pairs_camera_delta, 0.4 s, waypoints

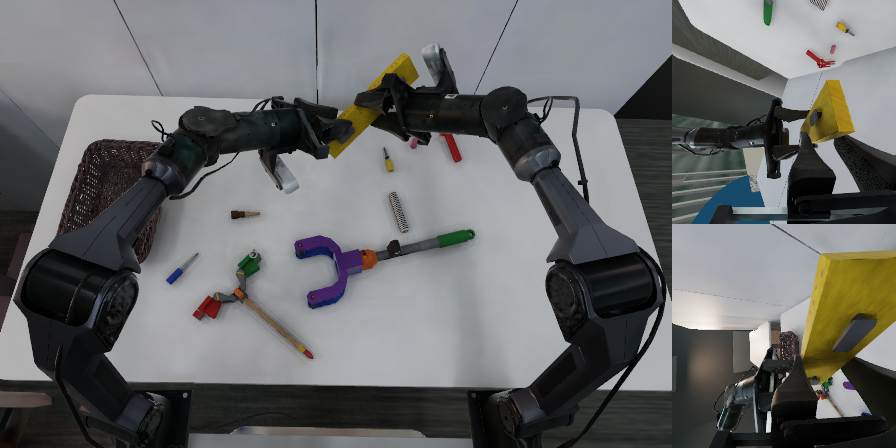R 58 -191 725, -80 -19 57, 48 38 79, 52. L 1 -167 709, 85 -20 48, -49 -62 61, 37. Camera 903, 3 -41 -91

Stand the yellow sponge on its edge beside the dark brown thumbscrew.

R: position x=+0 y=+0 z=+0 rotation rx=+0.0 ry=-0.1 rz=+0.0 grip=-41 | L: position x=+12 y=-8 z=+7 rotation rx=+0.8 ry=-0.4 rz=-0.7 grip=-1
